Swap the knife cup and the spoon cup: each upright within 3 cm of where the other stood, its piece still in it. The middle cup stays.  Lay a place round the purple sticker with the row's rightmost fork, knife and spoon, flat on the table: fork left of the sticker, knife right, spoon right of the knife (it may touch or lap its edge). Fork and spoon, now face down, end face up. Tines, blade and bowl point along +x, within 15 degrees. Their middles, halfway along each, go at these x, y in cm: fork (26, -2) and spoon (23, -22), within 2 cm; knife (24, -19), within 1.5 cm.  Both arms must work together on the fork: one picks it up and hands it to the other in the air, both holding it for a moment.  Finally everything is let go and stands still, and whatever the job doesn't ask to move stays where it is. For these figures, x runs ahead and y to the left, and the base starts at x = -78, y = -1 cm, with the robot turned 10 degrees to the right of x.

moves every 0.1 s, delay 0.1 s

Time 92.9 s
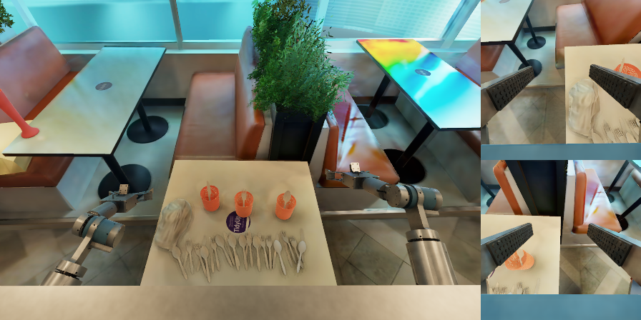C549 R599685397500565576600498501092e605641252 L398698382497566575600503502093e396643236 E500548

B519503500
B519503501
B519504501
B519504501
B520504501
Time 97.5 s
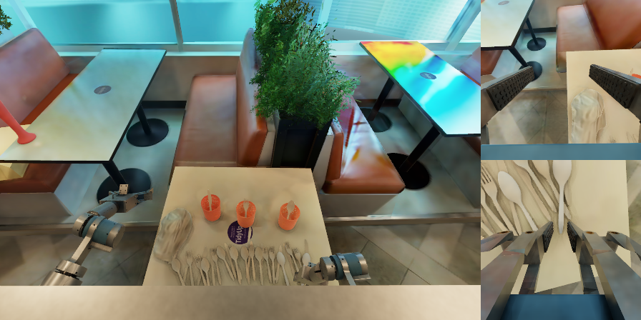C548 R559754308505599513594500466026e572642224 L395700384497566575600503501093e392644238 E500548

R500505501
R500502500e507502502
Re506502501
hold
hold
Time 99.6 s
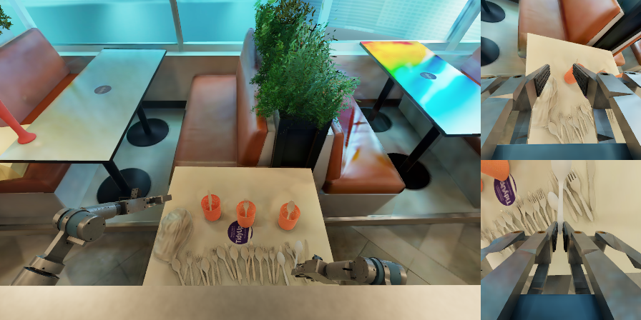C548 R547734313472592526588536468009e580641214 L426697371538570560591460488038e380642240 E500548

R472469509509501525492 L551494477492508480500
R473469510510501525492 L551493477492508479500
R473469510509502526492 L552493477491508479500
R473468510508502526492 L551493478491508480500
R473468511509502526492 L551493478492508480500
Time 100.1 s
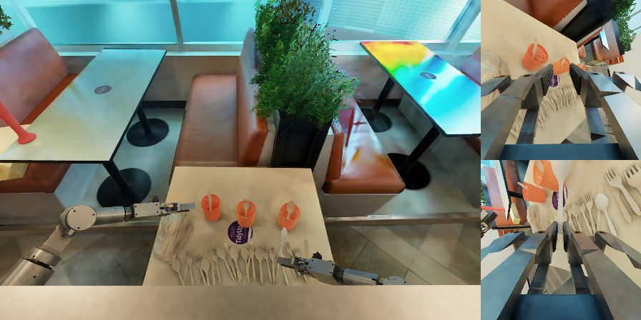C548 R531717319434564541561576479009e586640208 L453694358571557541567428485030e375640245 E500548

R473468511509502526492 L552492478492508479500
R473467511509502526492 L552491478491508479500
R473466512509501526492 L552491479491508479500
R472466512509501526492 L552491479492508479500
R474467512509501524492 L549491480492507480500
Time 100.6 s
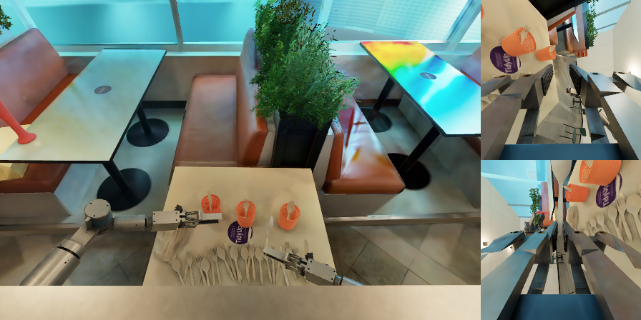C548 R517701323415519549519598494009e582641215 L481691346593531521534406489030e384641253 E500548

R475468511508501523492 L546491481492507481500
R482477509506501517492 L534492487494505487500
R489484507504501512492 L522493493496503491500
R495492503502500506492 L510497496499501496500
R499498501 L503497500
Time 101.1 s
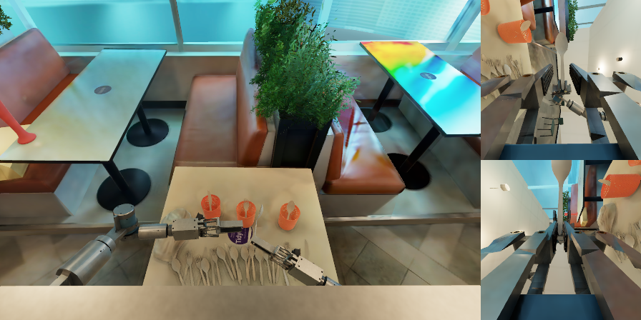C548 R508689327415488550489599505009e577643230 L498688338599509511510401497030e396640263 E500548

hold
hold
hold
L504501499
L509503498499501500500
L516504496
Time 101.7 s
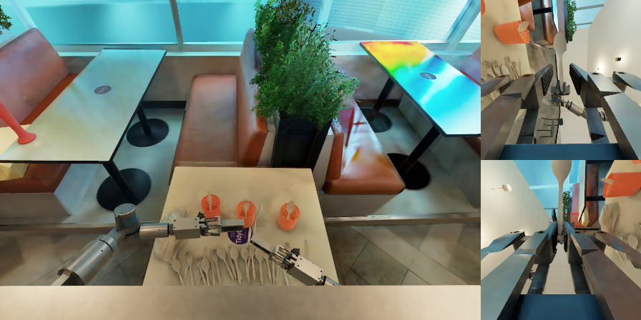C548 R507688327415486550487599505009e577643232 L500688338599508511509400498030e397640264 E500548

L522504496499500500500
L522504497
L519503498
L512501499
L507500500
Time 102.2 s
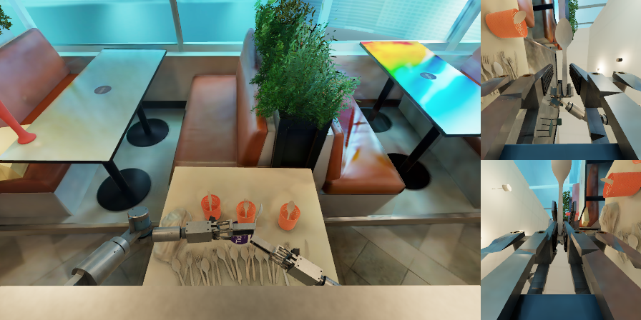C548 R507689327415486550487599505009e577643232 L509690336599509510509400499030e402640264 E500548

L503500500e496499503
Le495499502
L499500501500500500470
L500500501500500500470
L500500501500500500483
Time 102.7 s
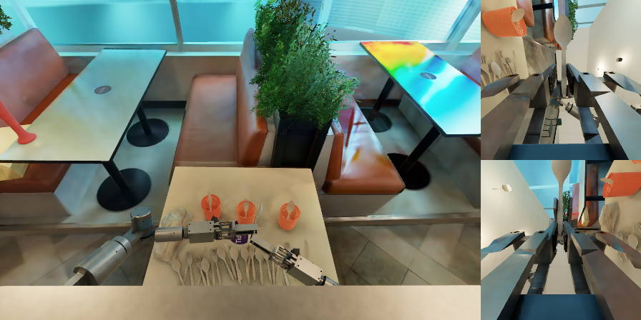C548 R507689327415486550487599505009e577643232 L511690336599508510508400499013e402640265 E500548

L500500500500500500493
L500500500500500501493
L499501500500500501493
R500500500500500499520
R500500500500500500520
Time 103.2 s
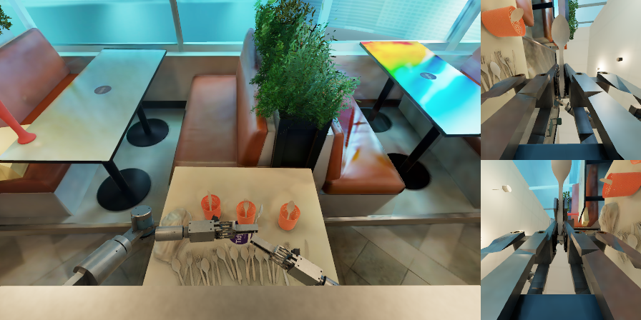C548 R507689327415486550487599505009e577643232 L511689336599509510509400499008e402640265 E500548

R500500500500500500517
hold
hold
hold
hold
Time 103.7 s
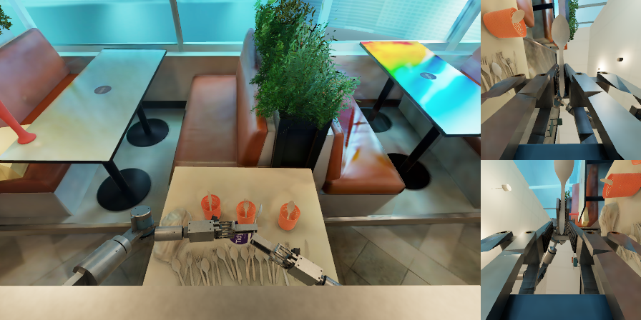C548 R507689327415486550487599505027e577643231 L511690337599509510509400499008e402640265 E500548

R507501496 L497502501500500501493
R514502492 L495504501500499503493
R524508488500499496500 L497514505501497510493
R532514485499499491500 L500524508502495516493
R532521488499497483500 L506531511502494521493
R528526491499496477500 L512535512503493524493
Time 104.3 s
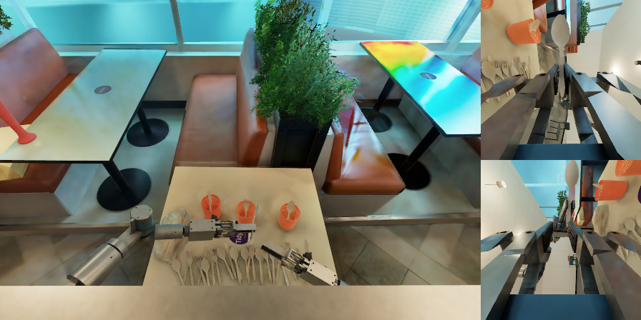C548 R518692322413495549497600505027e582643225 L510697340595527516527404500008e400642259 E500548

R526529494499495474500 L513536514504493525493
R526530494499495473500 L513535514504493525493
R526529496500495473496 L514534515505494526493
R526530495499495473500 L514534515505494526493
R526529496499495473500 L514533515504494525493e554490508
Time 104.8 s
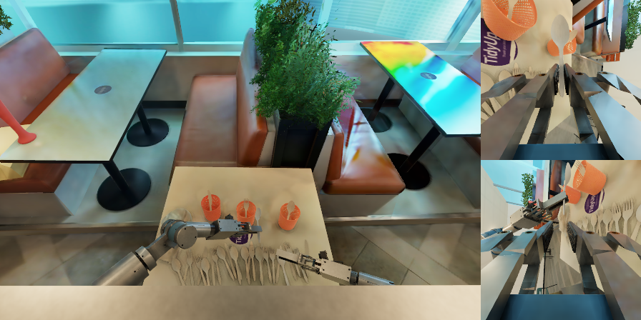C548 R532707320417537541542590504025e592642214 L516717348570565530568426503008e410642258 E500548

R526529496500495472500 L515533515503494525493e553483518
R527529496500494472500 L513533519504495522493
R527529496499494473500 L514534519503496518493
R527528497499495473500 L510536522502498512493e520446586
R527527497500495473500 L500533526505502504493
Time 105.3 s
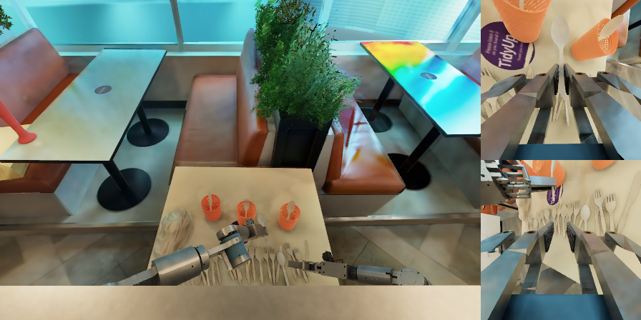C548 R544722317439572533577563507024e599641211 L523736352539585537588455511008e432633271 E500548

R516515499500496484500 L492521525504501503493e505500524
R504505500501498496500 L500510509500500504493
R512514499500498488500 L505509505
R523526497499496477500 L502516508
R526527498499494474500 L501511505
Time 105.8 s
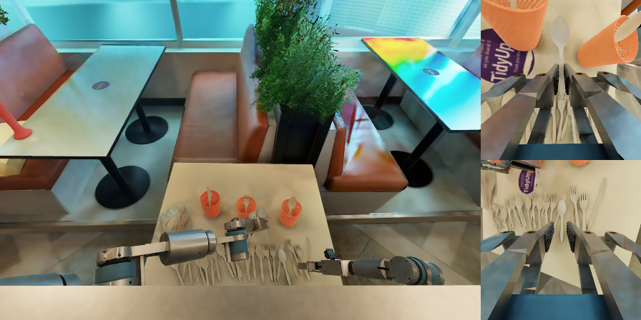C549 R558723318462588529592537511024e603642215 L528737363534585539591459509008e439622289 E500548

R524525498499495475500 L501504502
R517517500500497482500
R510510500500498489500
R505505500500499495500
hold
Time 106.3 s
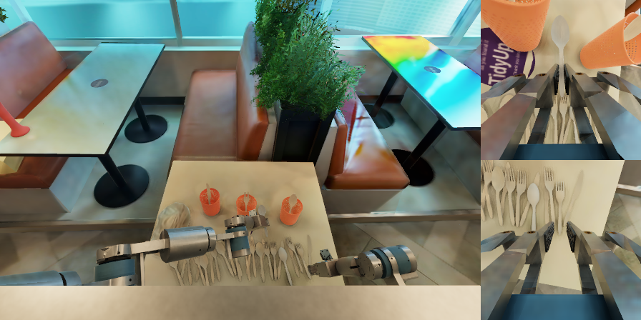C549 R569728313494596526598501518024e600644216 L528736359534586539591460510008e440622285 E500548

hold
hold
R499507500498500500500 L501505502
R500513499495500499500 L502509503
R499525499490500498500 L504515505
R499533500487500497500 L505519507501500498493
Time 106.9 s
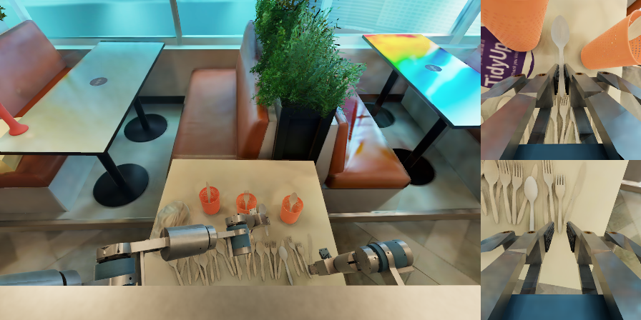C548 R567727314496598520598500518024e597643222 L527732362533586539591460510008e438620288 E500548

R499521502493500499500 L503514505500500499493
R499516502496500500500 L502511503
R499522499494500499500 L502511502
R499518500496500499500 L501510501
R500510501 L500506500
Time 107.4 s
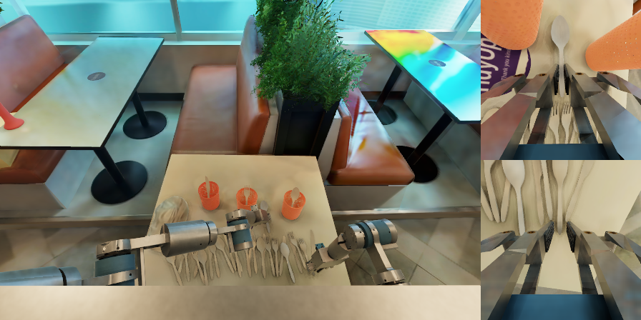C549 R574727312499600507598500518024e599642232 L535727362535585539591459510008e445616287 E500548

R500504500 L500503500
hold
hold
hold
hold
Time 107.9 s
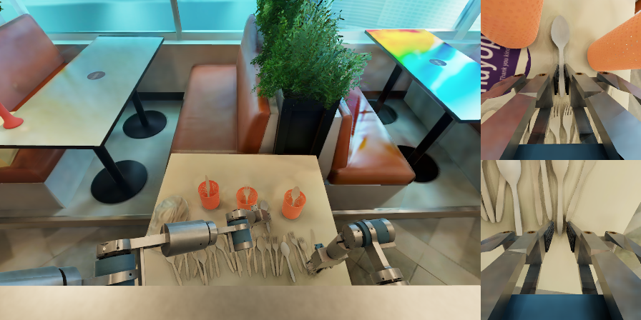C549 R574727312499600506598500518024e599642233 L535726362534585539591459510008e445616287 E500548

R500500500500500500476 L500500500500500500514
R500500500500500500476 L500500500500500500512
R500500500500500500489 L500501500500500500510
R500500500500500500492
R500501500500500500492
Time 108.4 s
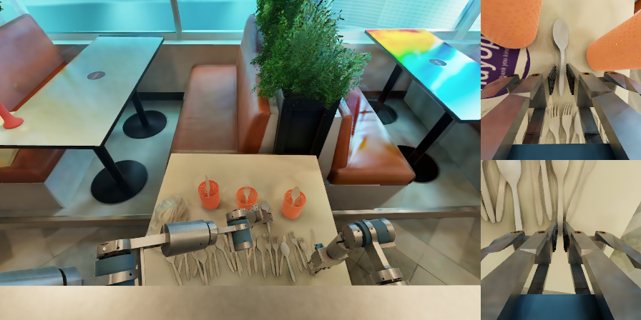C549 R574727312499600506598500518009e599642233 L535726362535585539591459510018e445616287 E500548

R500501500500500500492
R500494500 L499494499
R500487500 L497487497
R495477501501501504492 L491476492500501497500
R491469503501502507492 L487466488499502494500e456531483
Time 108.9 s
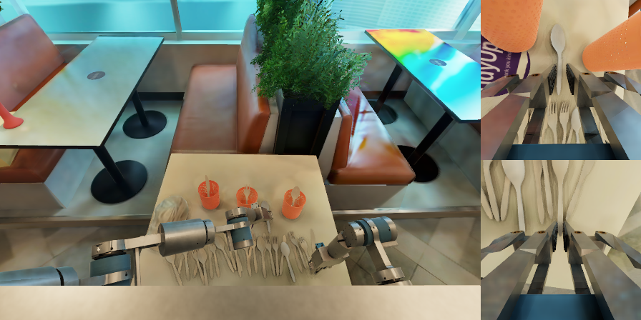C549 R573723312498600507598501518009e599642233 L535720362536584540590457509018e439618286 E500548

R481469505501504515492 L479464484498504487507e440536473
R473471507502506521492 L477462481497506479507
R469472507503507524492 L471464479496507476510
R468473507503507526492 L472462479497508474506e425508479
R468474508503507527492 L471462479497508474500e431498483
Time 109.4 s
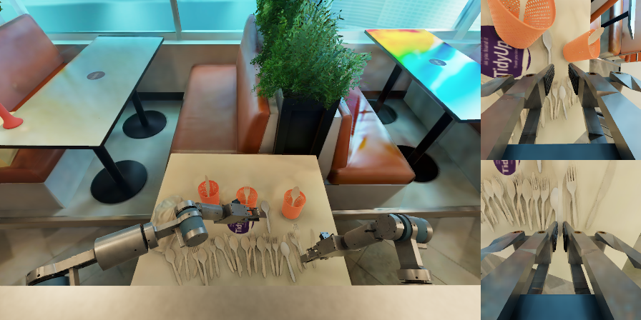C549 R561707316466593512594533510009e599641231 L525699352566569531572431500027e405629278 E500548

R467474508503507527492 L473461479495507474500
R467473508502507526492 L472460481495507474500
R467473508502507526492 L471455481495507472500e479506471
R467472509503507527492 L471448480494508469500e498518461
R468472508503507527492 L472445477494508467500e509518468
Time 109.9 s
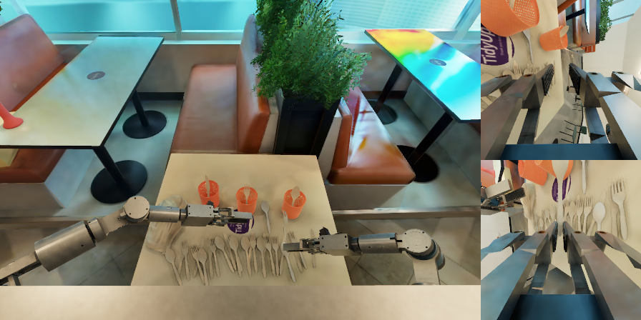C549 R543692321428565523568573504008e594640224 L512682342592536515538407495029e382627271 E500548

R468473508502508527492 L481460485495505477500
R468473508502508527492 L490479491497503487500
R468472509502507527492 L496491496499501494500
R468471509502507526492 L499498500
R470472509502507525492
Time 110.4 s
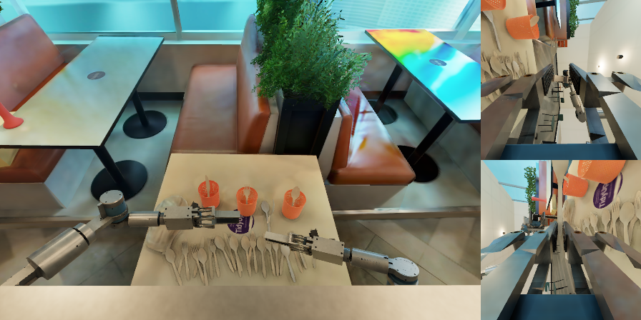C549 R526677325410523536525597502008e583638222 L505668335599508507509400498029e385632264 E500548

R472474508502507525492e485497504
R480481506501505518492e493499503
R487488504501503511492
R494495502501501505492
R498499501
